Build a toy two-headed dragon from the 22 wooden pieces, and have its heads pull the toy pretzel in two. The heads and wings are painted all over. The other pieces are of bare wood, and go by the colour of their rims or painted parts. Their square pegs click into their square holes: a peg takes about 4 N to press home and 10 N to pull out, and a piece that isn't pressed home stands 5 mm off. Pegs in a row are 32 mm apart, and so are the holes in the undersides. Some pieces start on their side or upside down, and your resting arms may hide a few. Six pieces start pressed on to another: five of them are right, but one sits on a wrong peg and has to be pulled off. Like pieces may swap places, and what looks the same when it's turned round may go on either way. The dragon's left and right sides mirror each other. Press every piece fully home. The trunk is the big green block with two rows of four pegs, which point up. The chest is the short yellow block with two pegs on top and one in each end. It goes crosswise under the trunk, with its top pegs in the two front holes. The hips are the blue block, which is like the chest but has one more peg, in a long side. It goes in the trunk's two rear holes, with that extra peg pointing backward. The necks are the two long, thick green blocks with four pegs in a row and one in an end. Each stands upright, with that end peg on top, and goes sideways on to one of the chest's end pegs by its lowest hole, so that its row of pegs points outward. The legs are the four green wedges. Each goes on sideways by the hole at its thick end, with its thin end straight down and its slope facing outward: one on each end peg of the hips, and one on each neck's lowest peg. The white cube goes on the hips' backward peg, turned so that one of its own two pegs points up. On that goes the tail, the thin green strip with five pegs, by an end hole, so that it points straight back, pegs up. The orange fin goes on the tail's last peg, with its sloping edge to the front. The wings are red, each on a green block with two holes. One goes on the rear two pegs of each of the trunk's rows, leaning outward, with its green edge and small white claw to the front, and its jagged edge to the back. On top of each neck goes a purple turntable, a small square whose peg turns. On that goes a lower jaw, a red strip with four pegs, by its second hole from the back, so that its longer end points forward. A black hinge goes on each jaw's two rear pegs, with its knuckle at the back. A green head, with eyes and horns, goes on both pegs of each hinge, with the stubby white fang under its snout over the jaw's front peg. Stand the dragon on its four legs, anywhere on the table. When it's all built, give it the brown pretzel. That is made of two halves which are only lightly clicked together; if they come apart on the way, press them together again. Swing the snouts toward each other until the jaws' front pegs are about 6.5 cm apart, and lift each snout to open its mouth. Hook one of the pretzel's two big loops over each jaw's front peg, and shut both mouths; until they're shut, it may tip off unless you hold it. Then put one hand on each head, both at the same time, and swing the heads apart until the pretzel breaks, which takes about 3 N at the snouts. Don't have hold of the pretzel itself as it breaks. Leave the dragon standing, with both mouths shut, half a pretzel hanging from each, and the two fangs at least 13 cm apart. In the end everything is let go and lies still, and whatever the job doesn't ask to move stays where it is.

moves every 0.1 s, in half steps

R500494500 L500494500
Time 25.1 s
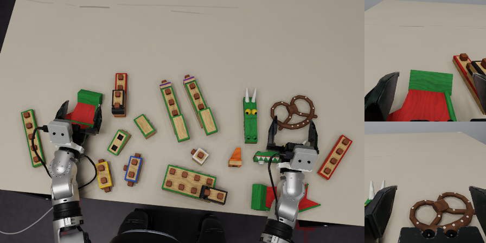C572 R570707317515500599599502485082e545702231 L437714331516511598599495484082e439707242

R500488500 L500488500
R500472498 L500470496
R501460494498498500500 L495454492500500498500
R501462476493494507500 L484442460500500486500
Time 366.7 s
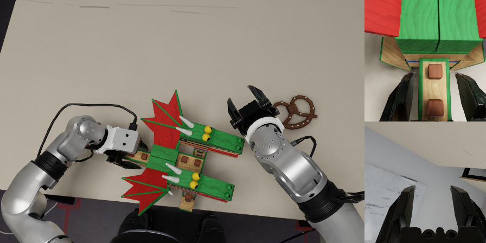C572 R528661315479555581418534455040e562640246 L477713293567571478473497404045e424673264

L490490505
R498500500498502502500 L483474508
R498500498496504504500 L475460513500498498500
R490500497490514515500 L483442510499496490500
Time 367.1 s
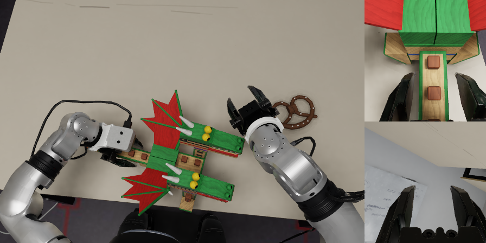C572 R528661315480556581416533456040e562640247 L474709294566572479472497404045e423671264

R481498496485522526500 L498430502496496482500
R473498491476532539500 L513420495495498474500
R474500487471538547500 L523416487495498472500
R476500480466540554500 L527420485495498472500
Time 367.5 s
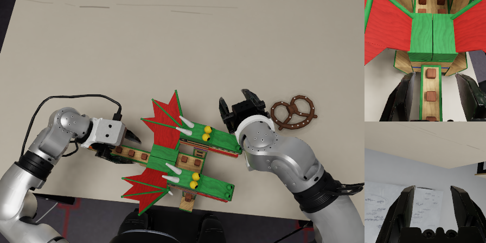C572 R524660314482561577405509470040e560639250 L475697293575563479474498403045e421668262

R482498478464540554500 L526424483495498472500
R487496473462540554500 L526432483497498474500
R491496471462540554500 L522438484497498476500
R497494468460538555500 L520446482498498478500
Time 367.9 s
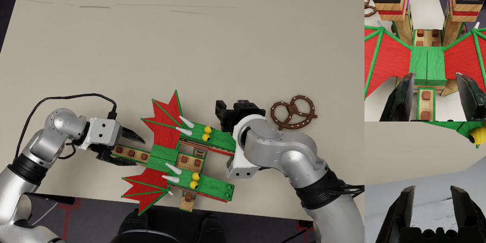C572 R522659310479571568403475495040e559638249 L479687290583552479475500403045e420666260

R502492466457538553500 L518452482498498480500
R504494465457538553500 L518460482498498482500
R506494465455538553500 L516464482498498484500
R509496467455538553505 L514470482499498486500
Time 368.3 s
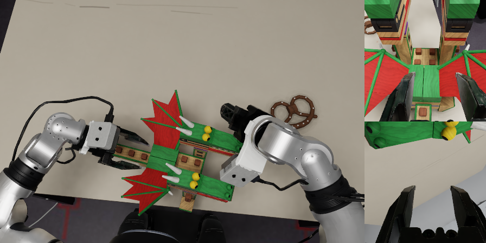C572 R524658305471578555417450526041e561638246 L482681287587544479476502403045e418664259

R509498467453536551505 L512470485499498486500
R511500469453536551500 L512474485497500486500
R509502469453534551500 L512474485497500488500
R507504471453534553500 L511476487497500488500
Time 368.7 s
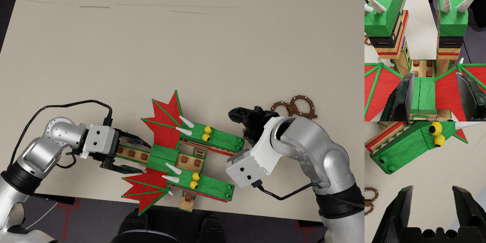C572 R526658300460580544439441552044e563639244 L484677285590539479476504403045e417664257

R505506473453534553500 L511476487497500490500
R504508477451534551500 L511476487495500490500
R504510477451532551500 L509476487495500490500
R502512482451532551500 L509476487495500490500
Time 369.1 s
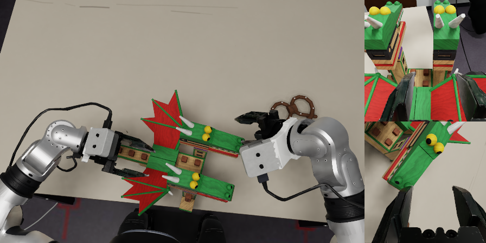C572 R527660296442575531474447580044e565640241 L486673282591534478476503403045e417663257

R502514484451532551500 L509474487495502492500
R499514486451532551500 L509476487493502493500
R499514490451532551500 L507476489493502493500
R497516492451532550500 L507476489493502493500
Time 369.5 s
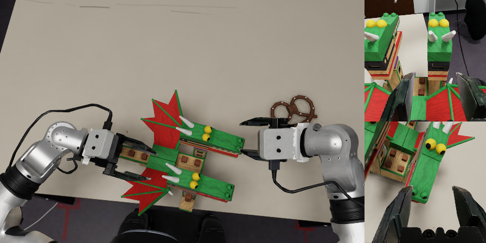C572 R528663294427564524504469595044e566643238 L487670280592531476474501403045e417663257

R495518492453530547500 L509476489493502493500
R493518495456528543500 L511478489493502495500
R489518495460526539500 L515482488493504495500
R486514500475516525500 L517488490495502494500
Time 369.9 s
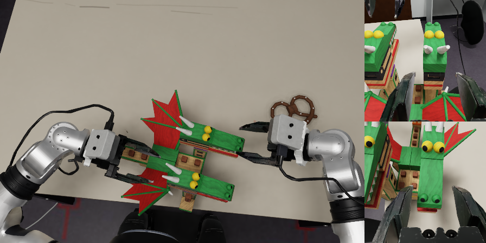C572 R527667293417552523524496597044e567644238 L489667278592528474473500404045e417662257

R484510502487508513500 L519496492
R486504501495502507500 L512498495
R490502499 L508498497
R496502498
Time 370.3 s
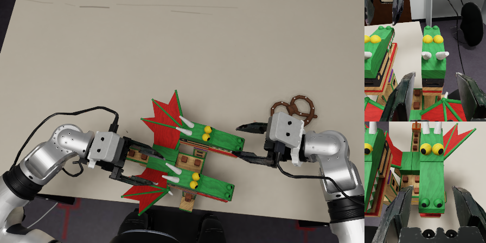C572 R526668293416550523527500596044e567645238 L491667277593527474473500404045e418662258

hold
hold
hold
hold
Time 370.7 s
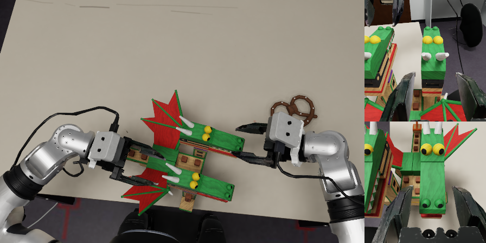C572 R526668293416549523527501596044e567645238 L491667277593526473472499404045e418663258

hold
hold
R488506505 L514502499
R475514509496502500500 L530506495
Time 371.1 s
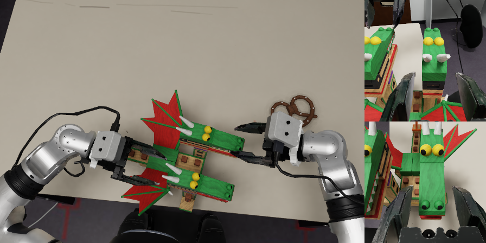C572 R524669294416549522526501596044e567645238 L492667277593526473473499404045e418663259

R469518509 L535508492
R471518507 L531512491
R479514506 L533514490
R484510504 L535514488
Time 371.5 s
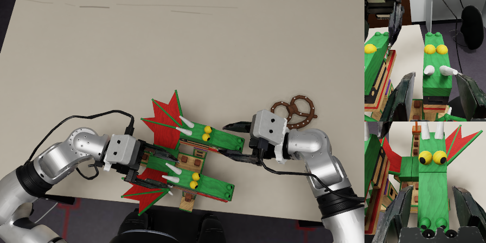C572 R520671295416549522527503596044e567645241 L498668276593525473473499404045e420664261

R490508503 L533512488
R494506503 L525510491
R496502500 L521510492
R498500500 L517508494
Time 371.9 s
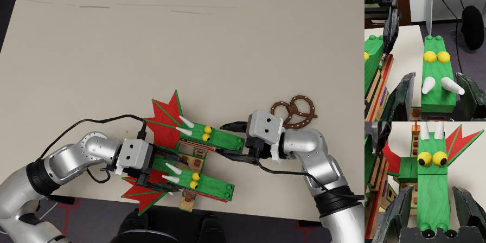C572 R518672295416549522527503596044e566646241 L503669274593525473473499404045e423666264

R498500500 L517508494
R498500502 L515508494
L512508495
L510506495
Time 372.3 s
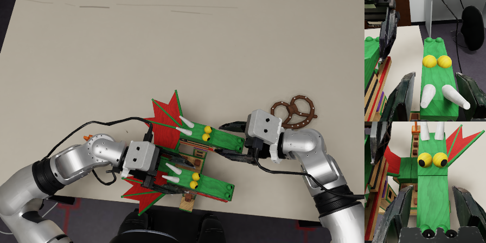C572 R518673295416549522527503596045e566646242 L505670274593525473473499404045e424667265

L512506497
L508504497
L504504498
R500500500502500500460 L500504500502500502460
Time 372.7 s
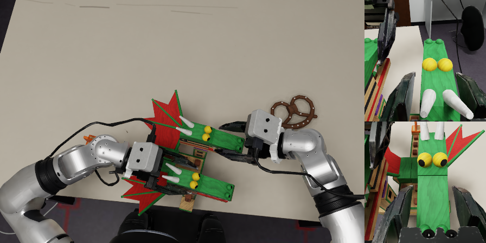C572 R518673295416549522527503596038e566646242 L507671273593525473473499404038e425667266

R500500500502500500460 L500504500502500502460
R500500500502500500469 L500502500502500502469
R500500500500500500470 L500502500502500502469
R500500500500500500470 L500502500502500502469
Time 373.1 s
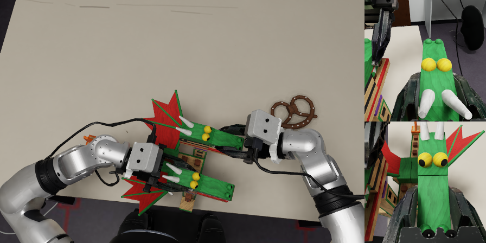C572 R518673295416549522527503596032e566646241 L507671273593526473472499404032e425667266

hold
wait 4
R498494500497508490490 L496498502497492490490
R496488498494514481490 L494494503496484480490
R496486498491520473490 L492490503493478475490
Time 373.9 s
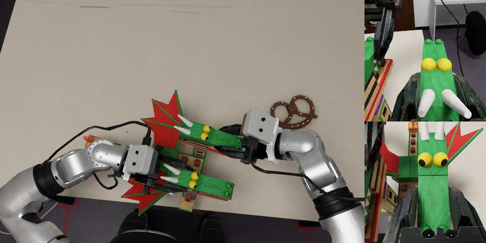C572 R517672295419553524531503595032e566644241 L506670273595521476476500403031e423668264

R496486498491520473490 L494488503493478473490
R498490500494514483490 L496490502494486481490
R496492500492514483490 L496490500496486480490
R494490501492514481490 L494490503496484480490
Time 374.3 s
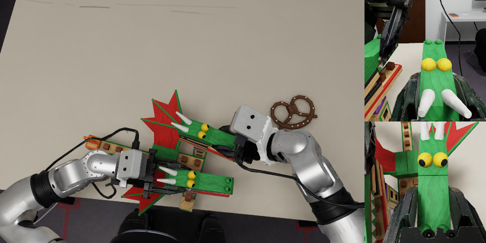C572 R517670295429564529539503592032e565641241 L505669273599509486486500401032e420671260

R496490502492514483490 L494490503496486482490
R496490502490514483490 L494490501498486480490
R494490503490516481490 L492490499500484478490
R496490502492514485490 L492490499500486480490
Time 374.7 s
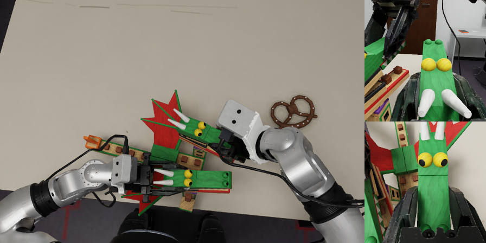C572 R515668295441574531548502588032e562638244 L504668274600495497497498400032e418674256

R500494502495510492490 L496494498503494490490
R502498502 L498496498
R502498504
hold
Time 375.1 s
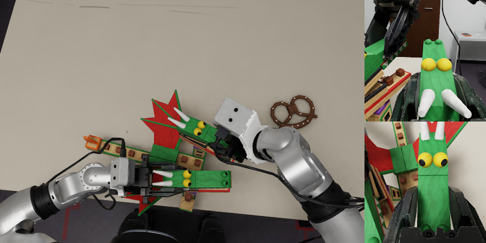C572 R515667295443576531550502587032e561637245 L504668274600493498498500400032e418675255

hold
hold
hold
hold
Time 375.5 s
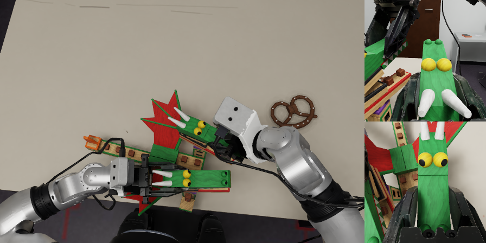C572 R515667295443576531550503586032e561637245 L504667274600493498498499400032e417675255

R500500502500500500514 L500498500500500498514
R500500500500500500514 L500498500500500498514
R500500500500500500513 L500500500500500500513
L502504500
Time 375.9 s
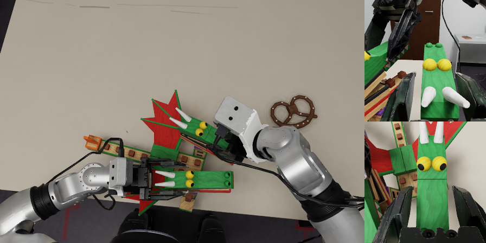C572 R515667295443576531551503586044e561636245 L504667274600491499498500400044e417675255

L502504500
hold
hold
R500498498 L494500501
R502496498 L488500499
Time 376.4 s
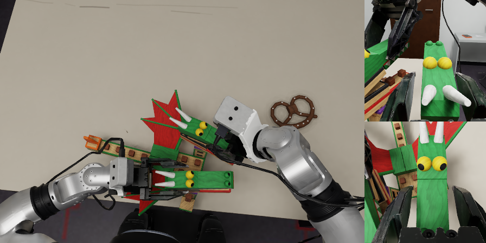C572 R515667295443576531550502586045e561636245 L503667274600493499499500400045e417674254

R506488497 L470500501
R510484497 L458500502
R514478499 L448498504
R514476500 L444494504
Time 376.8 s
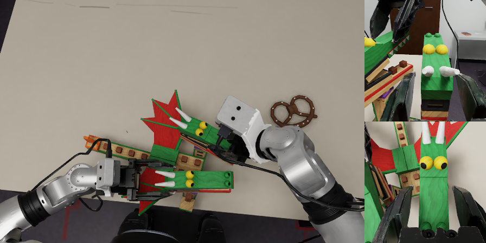C572 R516664294443576531550503587045e561636244 L496669274600494498498499400045e414670249

R517478504502502498500 L448494504
R519482508502504496500 L454492503
R524484514501506494500 L460492504
R528486521501508492500 L464494506
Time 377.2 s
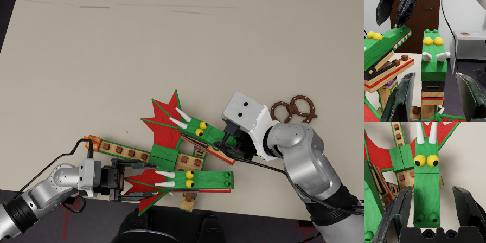C572 R519660296445577533551500586045e560634244 L489669273600493498498499400045e411664244

R542492540502512486495 L473494507
R557496558504516481495 L481496506
R577512582505526475483 L488496505
R591524597507536471486 L492498505
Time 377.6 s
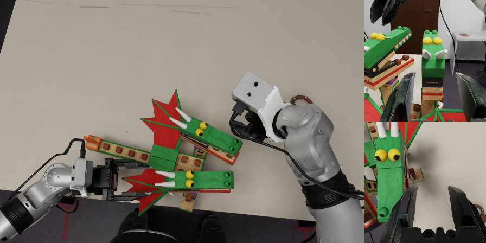C572 R528661306457581539559493580031e557634249 L486668273600492497497500400045e411662243

R597552598509548473477 L494498505
R599572594512556477484 L494500505
R591588579513560487480 L497500506
R577590566513560495488 L497502506
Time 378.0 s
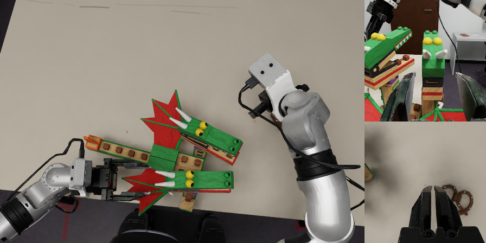C572 R543673320481584551577481561003e555639255 L486668273600492498498500400045e411662243

R569598547515558506500 L496502504
R566602537517558512500
R565604525520556520500
R566600519521556524500
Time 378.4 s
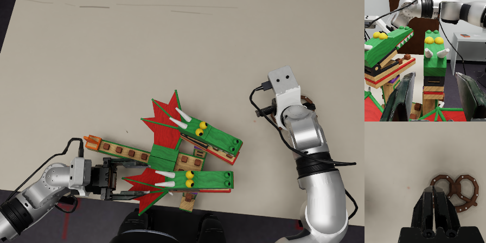C572 R557699325499580560595483525000e559654256 L485668274600492498498499400045e411662243

R569598505519552528500 L500500500500500502500
R572596498517552528500
R563586491513542527500
R555576490511536523500
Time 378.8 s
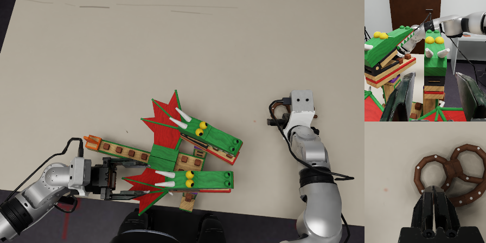C572 R569718322505577563600497497000e561666253 L485668274600492499499499400045e411661242

R536546496508522515500
R516526502507512507500
R507504505504504502500
hold
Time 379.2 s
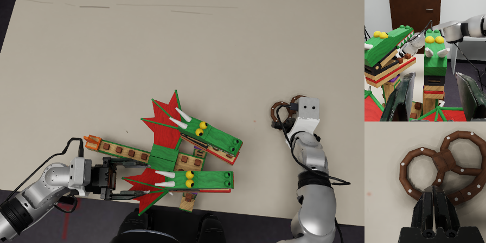C572 R572724322506576565599501489000e561670253 L485668274600493499499499400045e411661242

R504498500
hold
hold
R502506502498502500500
R502514504496502500500
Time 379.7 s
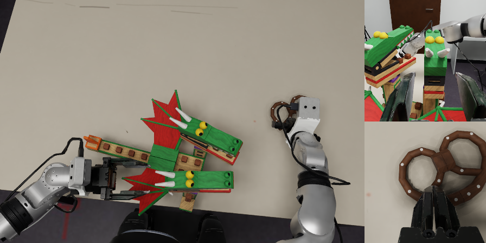C572 R572724322506576565599502489000e560670254 L485668274600493499499499400045e411661242

R504520502
R506522495494500499500
R503514488
R498510480
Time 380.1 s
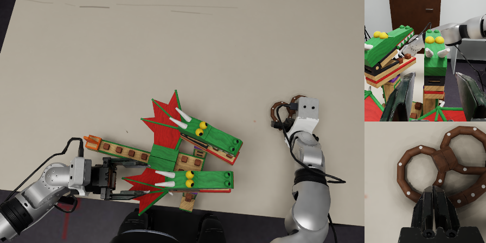C572 R572726322506577564599503488000e558672255 L485668274600493499499499400045e411661242

R486508467
R477506458
R466506449
R462506448496498504500
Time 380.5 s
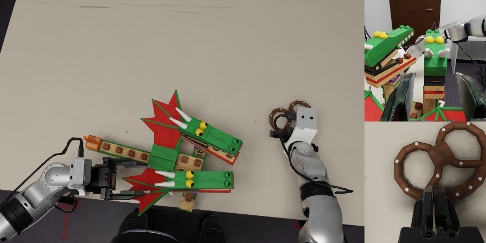C572 R571726315508576564599500487000e564670248 L485668274600493499499499400045e411661242

R466506461496498504500
R468506467496498504500
R474508469
R480506466
